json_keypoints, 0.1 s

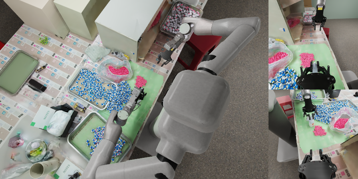R 220 -327 109, 18 75 -64, 97 -23 0, 26. L 254 -108 76, -2 -91 -42, -100 2 1, 15. Camera 147 189 1106, 14 -26 -96, -88 -48 0
{"right": {"points": [198.6, -416.3, 185.6, 197.6, -321.5, 108.6, 242.5, -332.2, 108.6]}, "left": {"points": [256.1, 0.4, 126.7, 236.6, -108.2, 76.4, 271.3, -108.8, 76.2]}}

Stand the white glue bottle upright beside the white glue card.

{"right": {"points": [198.5, -416.1, 185.8, 197.6, -321.3, 108.7, 242.4, -332.0, 108.7]}, "left": {"points": [256.1, 0.4, 126.6, 226.0, -108.0, 76.5, 281.9, -109.0, 76.2]}}
